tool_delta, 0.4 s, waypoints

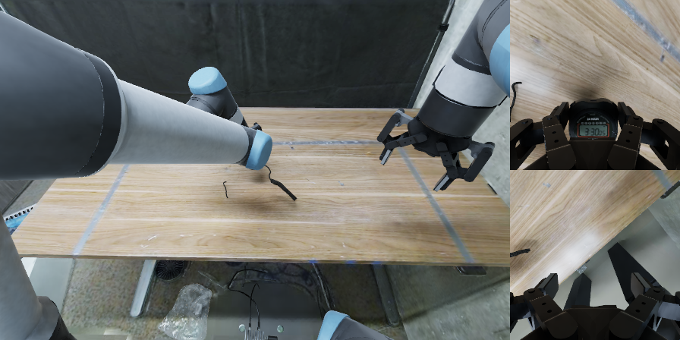R 278 316 294, -1 100 0, 73 1 -68, 85. L -19 514 554, 32 93 17, 81 -36 47, 56. Camera 621, 0 72 69, 100 1 0

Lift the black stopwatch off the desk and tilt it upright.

R500500500 L502517501493499499460
